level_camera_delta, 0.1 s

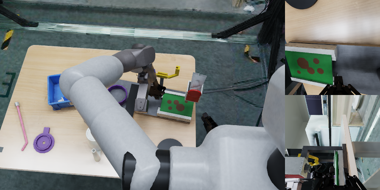R 251 1083 510, -39 0 92, 0 100 0, 20. L 61 1058 588, 26 96 -4, -94 26 21, 0. Camera 1115, 0 87 49, 100 0 0

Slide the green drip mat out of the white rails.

R498499500500500500501 L499514496499500501500
